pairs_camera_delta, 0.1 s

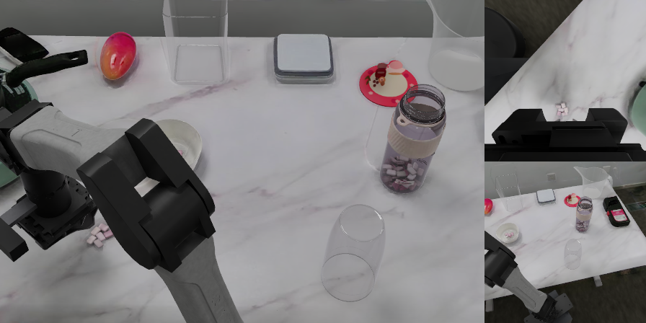R -247 87 1051, -4 62 79, -75 -54 38, 26. Camera 941, 0 -62 -79

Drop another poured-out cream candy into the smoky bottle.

position x=-2 y=+6 z=+4 rotation rx=+0.9 ry=+0.2 rz=-0.9 grip=+1
